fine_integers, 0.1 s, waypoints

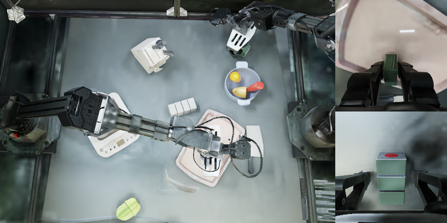R 299 -225 16, 0 -1 -100, 84 -55 0, 63. L -89 -126 21, -1 -26 -97, 100 -4 0, 19. Camera -262 26 1064, 29 0 -96, 2 -100 1
29932,-22529,1599,27556,14944,-131,6254,-8910,-12632,2055,21190,20412,-2771,1924

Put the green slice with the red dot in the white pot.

29655,-22427,4092,27656,14735,11,6340,-8877,-12399,4333,21178,20475,-2815,535
